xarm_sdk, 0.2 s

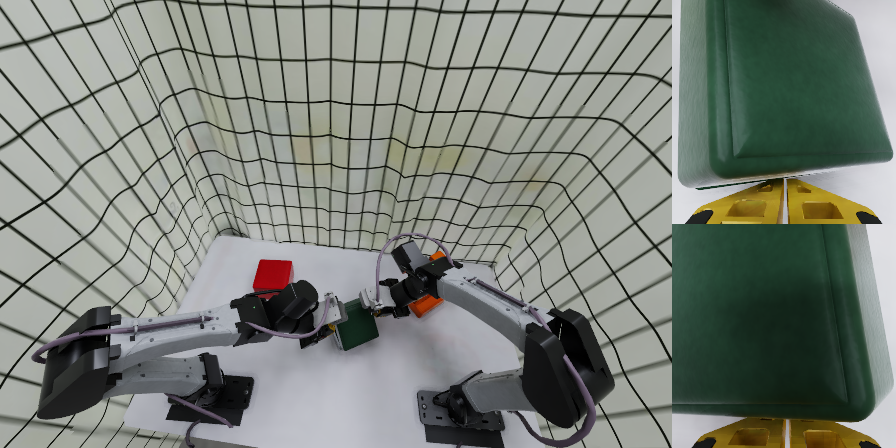R 204 -95 97, -6 56 -82, 93 32 15, 0. L 149 22 104, 24 -65 -72, -95 -31 -3, 0. Camera -110 7 793, 66 3 -75, 6 -100 2
right.set_servo_cartesian([203.9, -95.1, 96.9, 169.7, -33.3, 114.8])
right.set_gripper_position(0)
left.set_servo_cartesian([148.7, 22.2, 103.9, -177.9, -43.9, -73.2])
left.set_gripper_position(0)

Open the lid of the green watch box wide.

right.set_servo_cartesian([191.8, -83.4, 120.1, 156.3, -35.7, 128.5])
left.set_servo_cartesian([146.4, 11.9, 125.5, -160.4, -43.8, -84.4])
